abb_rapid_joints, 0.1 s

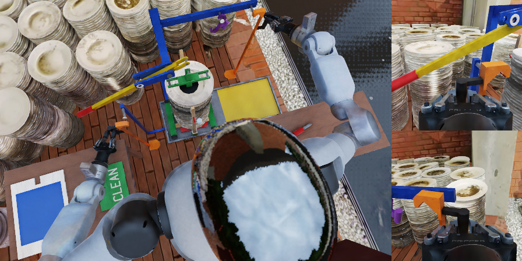R joints -43 36 19 74 51 -21 -21, 668 -469 626, 88 24 -41, 23 -97 -8, 21. L joints 116 -25 -36 -105 -56 -25 5, 381 354 528, 88 -34 -33, -34 -94 6, 21. Camera 50 58 1474, 22 -6 -97, -28 -96 0
T_ROB_R: MoveAbsJ [-43.0,35.5,18.5,73.9,51.4,-20.8,-21.0], vmax, fine, tool0;
T_ROB_R: g_MoveTo 21.4;
T_ROB_L: MoveAbsJ [115.6,-25.3,-36.0,-105.5,-55.5,-24.5,5.4], vmax, fine, tool0;
T_ROB_L: g_MoveTo 21.2;

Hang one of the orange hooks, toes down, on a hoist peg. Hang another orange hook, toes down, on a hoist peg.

T_ROB_R: MoveAbsJ [-43.0,35.6,18.5,73.9,51.3,-20.7,-21.1], vmax, fine, tool0;
T_ROB_R: g_MoveTo 0.0;
T_ROB_L: MoveAbsJ [113.5,-27.1,-34.3,-106.9,-55.6,-23.7,2.5], vmax, fine, tool0;
T_ROB_L: g_MoveTo 0.0;
